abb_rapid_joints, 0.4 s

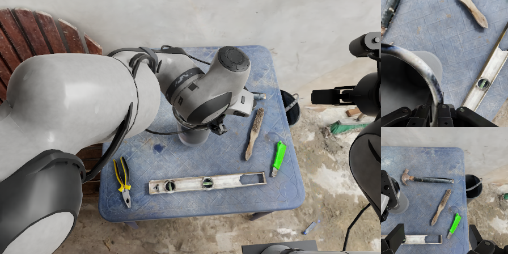R joints -4 -64 -6 -161 -2 127 -9, 350 -359 529, 49 -1 -87, 0 -100 1, 88. L joints -32 25 -15 -113 14 137 7, 434 -129 234, 4 4 -100, -90 -44 -6, 9. Camera 78 -11 1005, 42 -7 -91, -7 -100 5
T_ROB_R: MoveAbsJ [-4.0,-63.9,-6.5,-161.4,-2.5,126.5,-8.5], vmax, fine, tool0;
T_ROB_R: g_MoveTo 88.4;
T_ROB_L: MoveAbsJ [-31.6,25.1,-15.3,-113.1,14.5,136.7,6.9], vmax, fine, tool0;
T_ROB_L: g_MoveTo 8.5;

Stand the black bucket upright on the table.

T_ROB_L: MoveAbsJ [-31.1,25.3,-15.8,-112.9,15.1,137.3,6.5], vmax, fine, tool0;
T_ROB_L: g_MoveTo 0.2;
